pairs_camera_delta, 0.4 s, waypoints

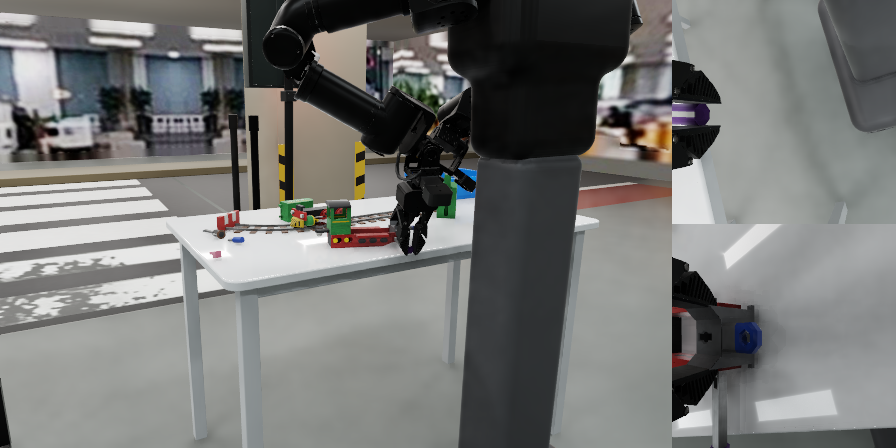R 164 0 1277, -51 86 10, 18 22 -96, 48. L 171 56 1140, -4 89 45, -98 4 -18, 18. Camera 344, 0 -97 -23

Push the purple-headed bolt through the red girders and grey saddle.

R: position x=-2 y=+1 z=+0 rotation rx=-0.3 ry=-0.1 rz=+0.1 grip=-45 | L: position x=+4 y=+0 z=-5 rotation rx=+0.5 ry=-0.4 rz=-0.4 grip=-18
